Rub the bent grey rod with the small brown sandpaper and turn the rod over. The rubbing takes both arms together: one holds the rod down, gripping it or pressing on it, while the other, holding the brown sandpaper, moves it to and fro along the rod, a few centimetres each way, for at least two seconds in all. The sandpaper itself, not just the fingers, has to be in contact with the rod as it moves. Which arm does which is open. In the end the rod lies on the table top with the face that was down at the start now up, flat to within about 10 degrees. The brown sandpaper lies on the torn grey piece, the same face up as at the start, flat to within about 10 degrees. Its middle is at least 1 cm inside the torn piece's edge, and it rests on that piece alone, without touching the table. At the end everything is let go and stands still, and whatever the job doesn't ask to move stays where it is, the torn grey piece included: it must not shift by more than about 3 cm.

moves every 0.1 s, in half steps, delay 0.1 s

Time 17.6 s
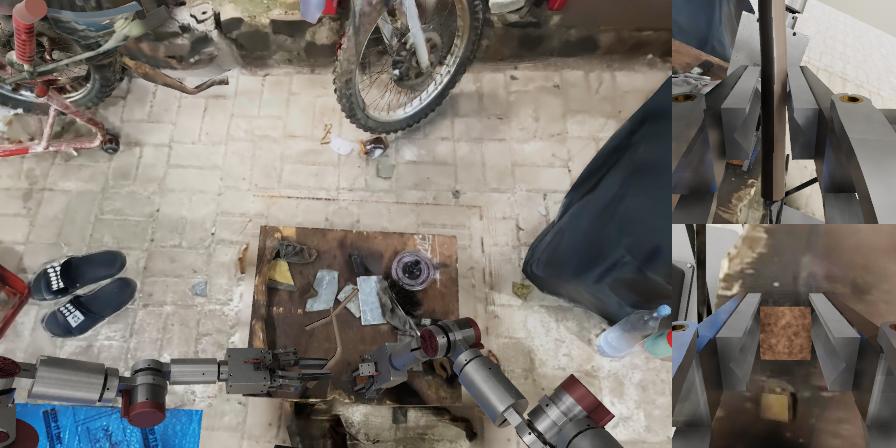C564 R509860316462592496489500599027e582753276 L491802313595530509519469407014e356738294

R498502500500498500518 L522424473499502452490
R500500502500500500512 L526428470497502454490
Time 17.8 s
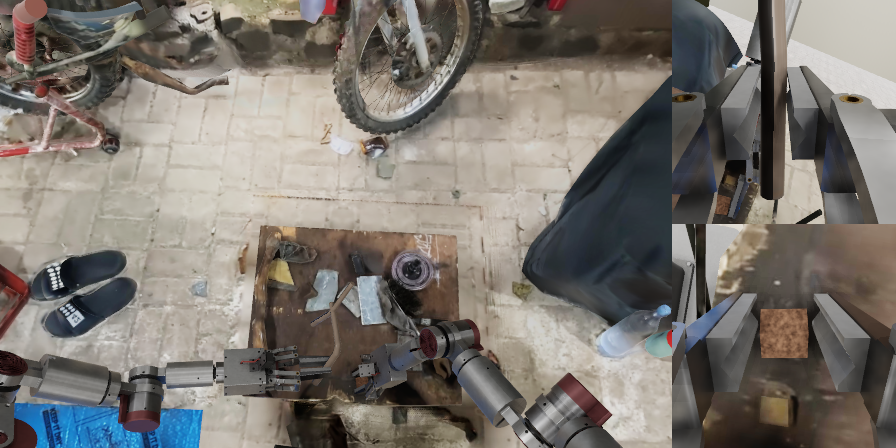C564 R509861316462592495488500599032e581753276 L492796312598516510514468406014e358738295

L526434470496500456490
R506474500498502506507 L523446475496500462490
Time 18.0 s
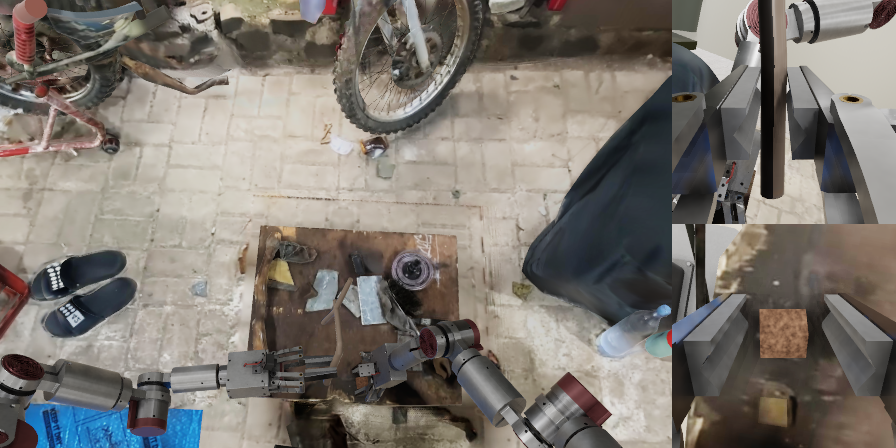C564 R508861316462592495488500599043e581753276 L496784310599493509506467406014e364743294

R512450501497504512506 L519458479494502470490
R522440499493506520509 L513472483495502480490e535526478
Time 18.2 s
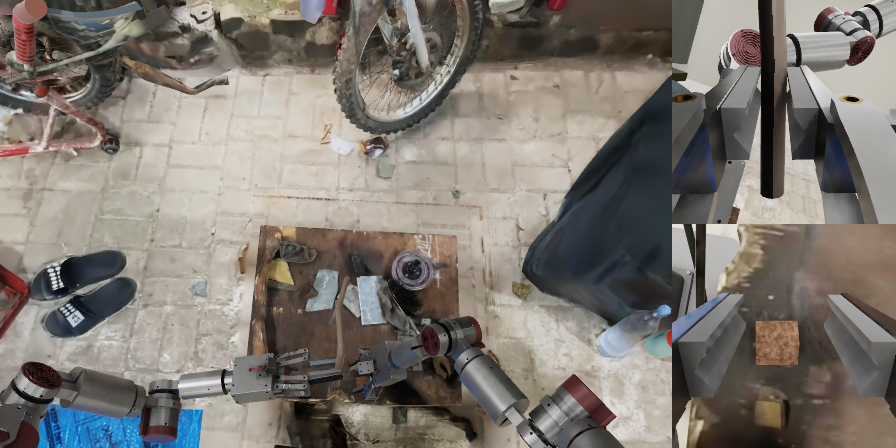C564 R507856317458591496489499599047e584754275 L499778308598480509502467406014e370747292

R522432493492508529506 L507482488495500486490e523520481
R525418487488510543509 L502498492496500494490
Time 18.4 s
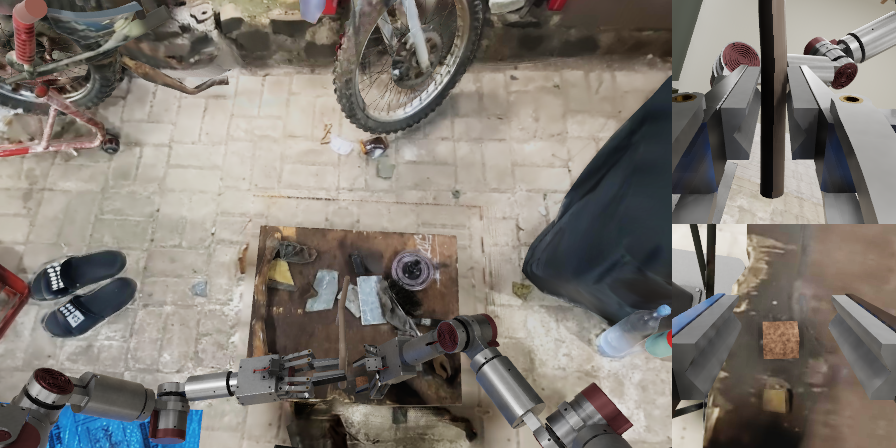C564 R508851317452588495491501600051e590756274 L500775307596474508499467406014e373749290

R527406482485512553507 L500506496
R529404482481516555509 L498508498
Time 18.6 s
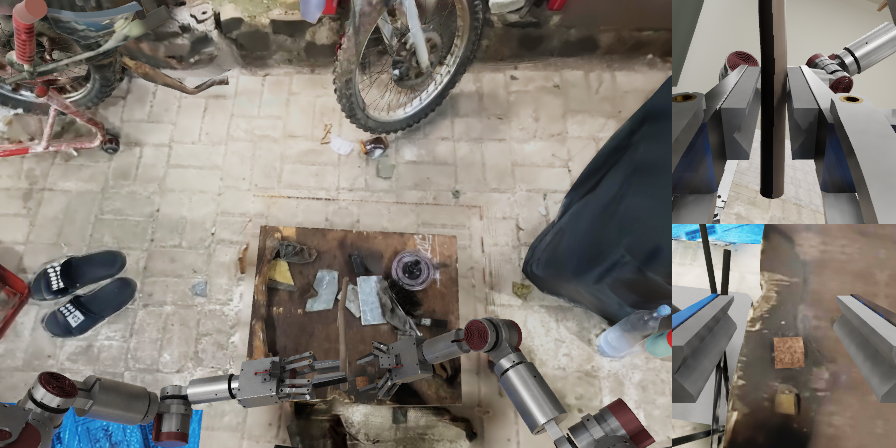C564 R510839315435575493493504600057e601760268 L501774306596472508498467406014e375750289

R527400480481516557507 L496508498494500500490
R525398481481516557509 L496508498494500500490
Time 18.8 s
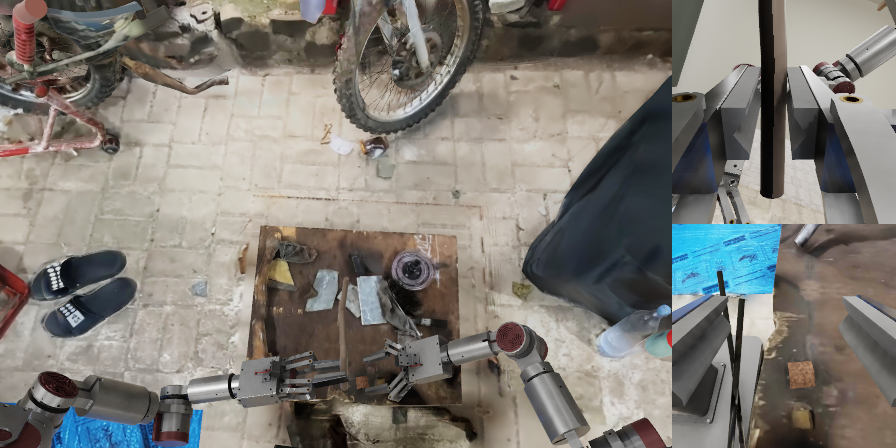C564 R512827313419559492497509600062e607761263 L501774306596472508498467406014e375750289

R525398481481514555507 L496508498
R521396481483514557509 L498504500
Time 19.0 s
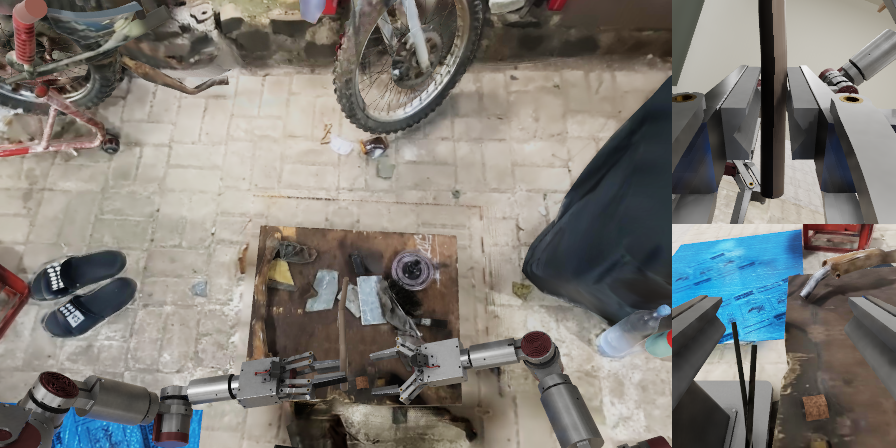C564 R514816311408540493499515599067e611762258 L501774306596472509498466406014e375751289

R521394483483514557507e488506469
R519396483481514555509
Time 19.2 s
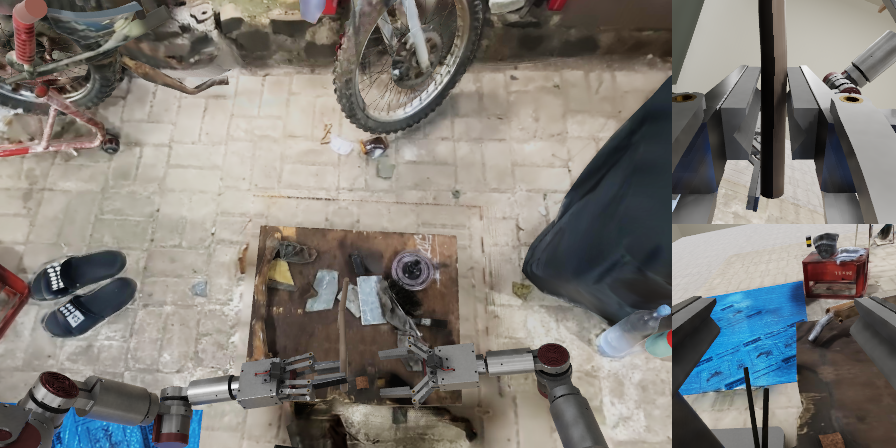C564 R517804310402519496500520598073e611763255 L501774305596472509498465406014e375751289

R515398481483512555506
R505414488487510549507
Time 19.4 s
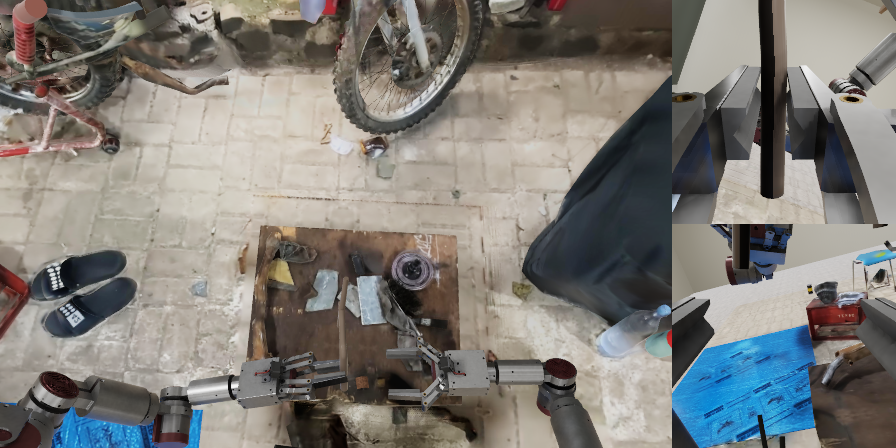C564 R519793308400498500500526597077e609764253 L501774306596472509499465406014e375751289

R496424492486510543505
R476430497490508533500
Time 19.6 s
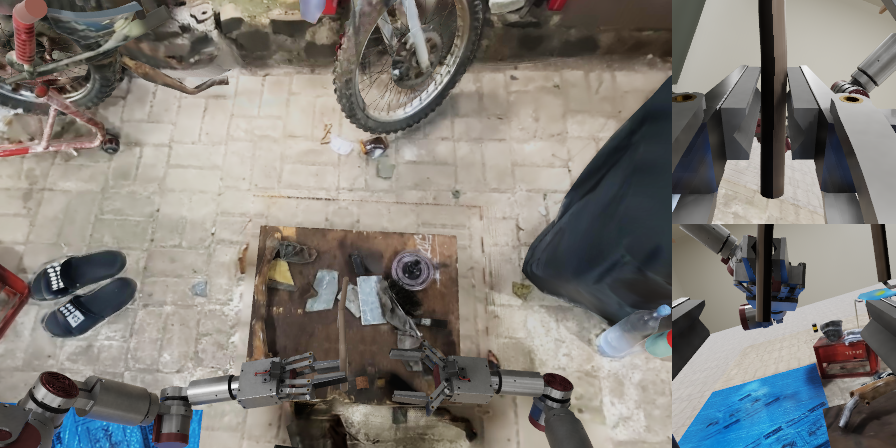C564 R520784307402481505499531595081e606764252 L501774306596472509499465406014e375751289

R460436502493506526500
R464456502495504518500
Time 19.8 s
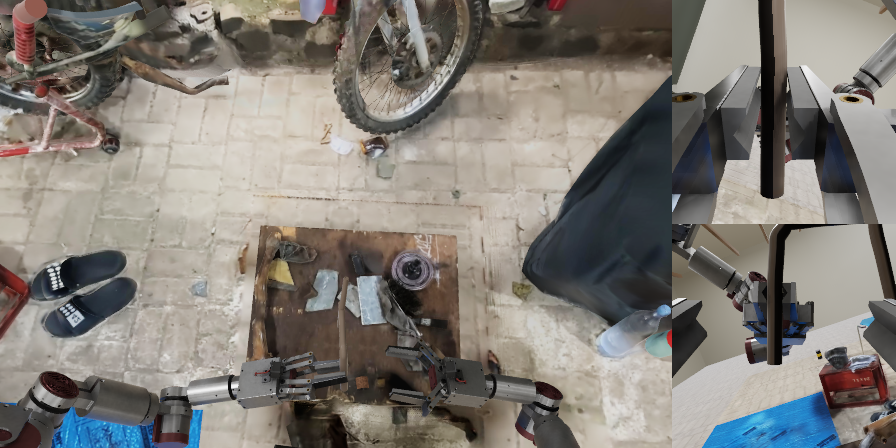C564 R517777307405471508498533594082e602764250 L501774306596472509499465406014e375751289

R474470501497502512500
R488486501498500506500
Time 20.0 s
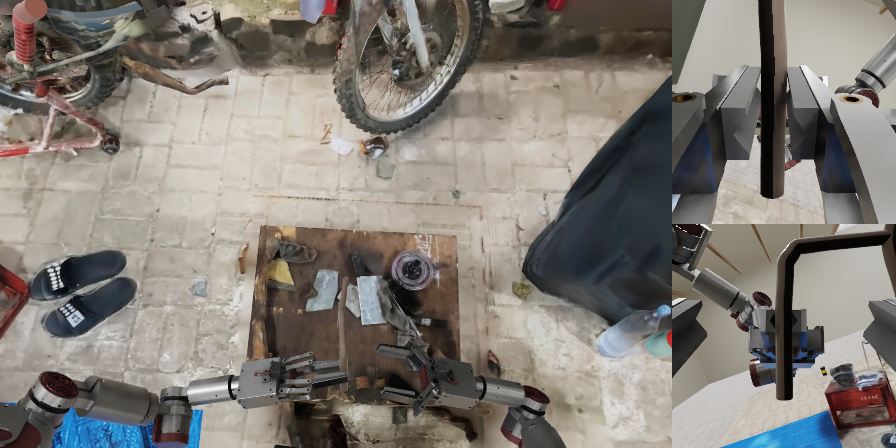C564 R513773306407466509497535594082e599764250 L501774306596472509499465406014e375751289

R496496500
hold
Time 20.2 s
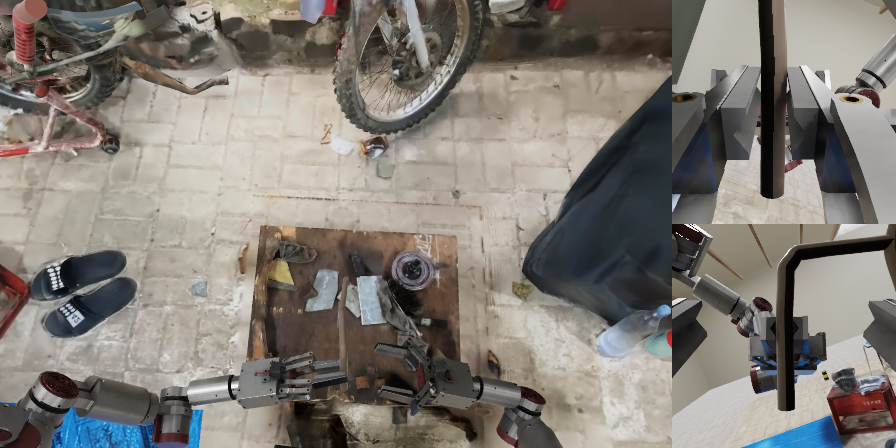C564 R512772307407464510496536593082e598764250 L501774306596472509499465406014e375751289

hold
hold
R482490503500502500460
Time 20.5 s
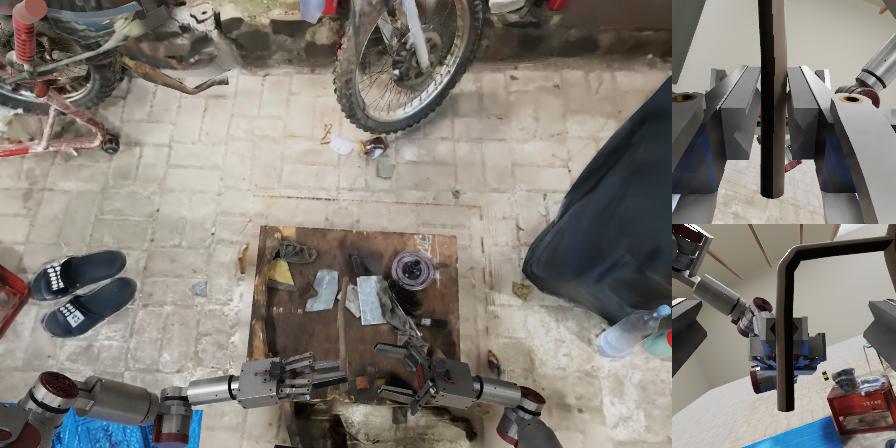C564 R512772307407464510496536593082e597764250 L501774306596472509499465406014e375751289

R462480506500502498460
R452476505500502498466
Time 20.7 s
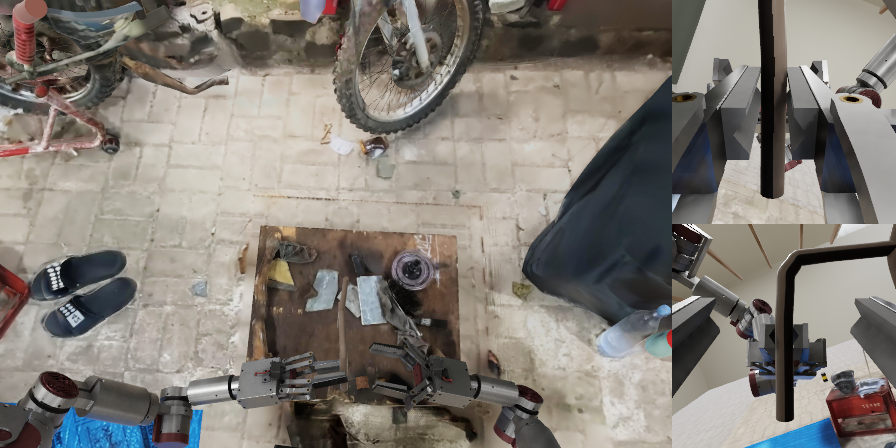C564 R511771307408463510497535594072e597764250 L501774306596472509499465406014e375751289

R452478505500502500485
R462482502
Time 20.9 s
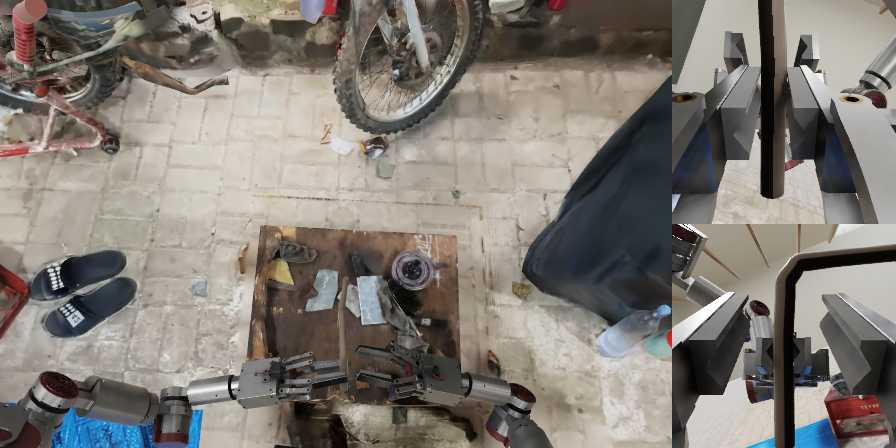C564 R505768308407464511498535594039e594764247 L501774306596472509499465406014e375751289

R470486502
R476490501
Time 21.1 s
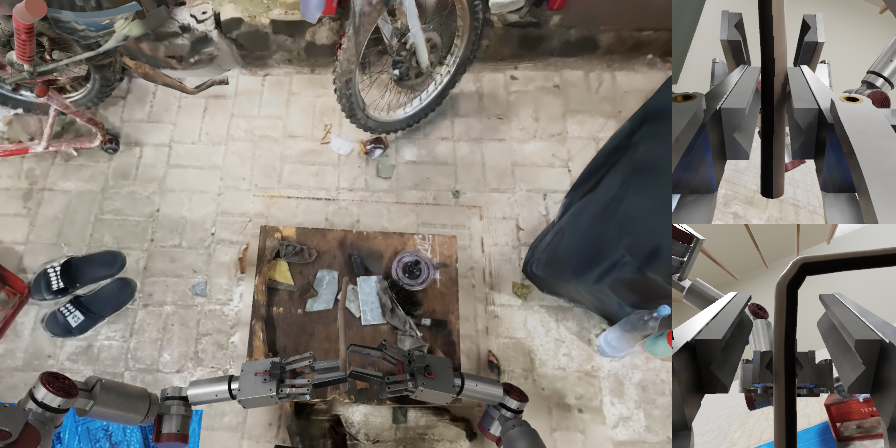C564 R501766309407464512498535594038e592764246 L501774306596472509499465406014e375751289

R480492501
R490496501500500500463
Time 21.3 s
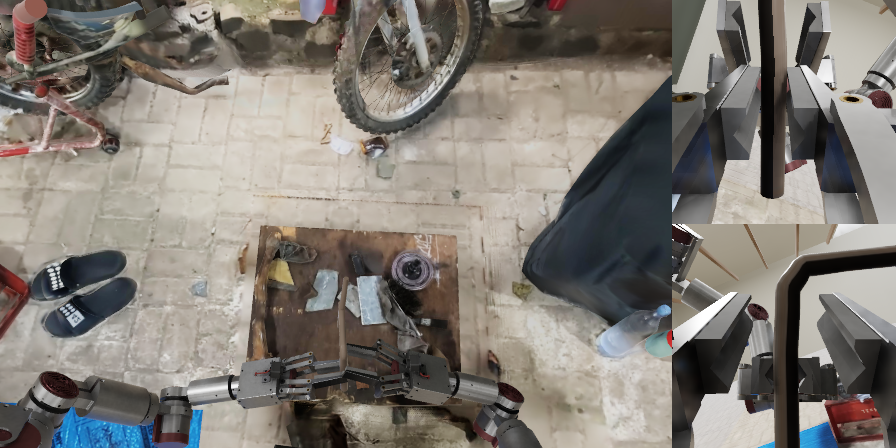C564 R499765309407464512498535594038e590763246 L501774306596472509499465406014e375751289

R496498500500500500463
R500500500500500500477
